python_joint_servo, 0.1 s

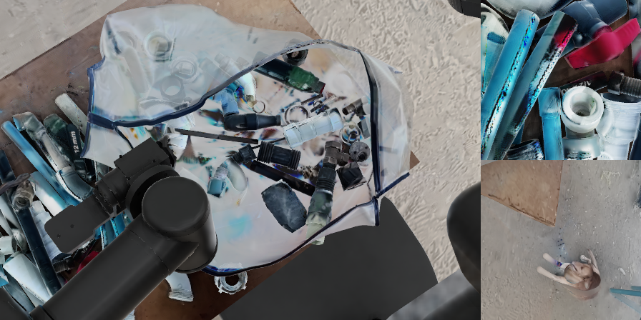R joints 23 -11 -31 -155 1 72 47, 366 -326 241, 78 24 -58, 28 -96 -2, 105. L joints -54 51 -92 -121 156 -82 68, 349 275 54, 5 21 -98, 99 9 7, 17. Camera 164 182 970, 17 -11 -98, -54 -84 0
right.servo_j([0.403, -0.199, -0.544, -2.704, 0.011, 1.254, 0.822])
right.gripper.move(0.105)
left.servo_j([-0.945, 0.892, -1.603, -2.118, 2.719, -1.434, 1.182])
left.gripper.move(0.017)

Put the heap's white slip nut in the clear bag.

left.servo_j([-0.935, 0.886, -1.597, -2.109, 2.721, -1.428, 1.174])
